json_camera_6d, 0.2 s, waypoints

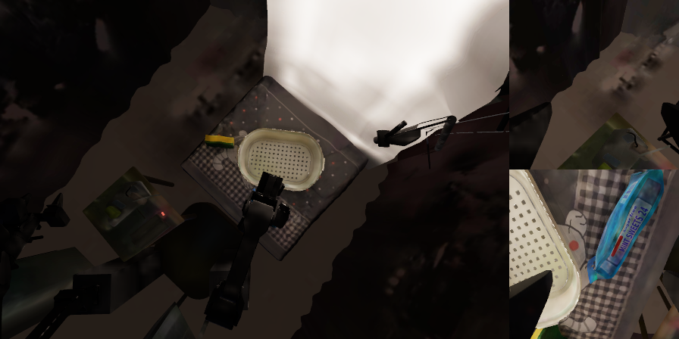R 21 110 962, 5 1 100, -51 86 2, 86. L -599 79 845, 0 -68 73, 100 0 -1, 86. Camera 1119, 0 -12 -99
{"right": {"position": [0.021, 0.110, 0.962], "rotation": [0.857, 0.514, -0.044, -0.513, 0.858, 0.017], "gripper": 0.086}, "left": {"position": [-0.599, 0.079, 0.845], "rotation": [-0.005, -0.735, -0.679, 1.000, -0.002, -0.005], "gripper": 0.086}}

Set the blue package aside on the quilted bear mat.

{"right": {"position": [0.031, 0.119, 0.969], "rotation": [0.735, 0.676, -0.058, -0.678, 0.734, -0.038], "gripper": 0.086}, "left": {"position": [-0.599, 0.079, 0.845], "rotation": [-0.005, -0.735, -0.678, 1.000, -0.002, -0.006], "gripper": 0.086}}
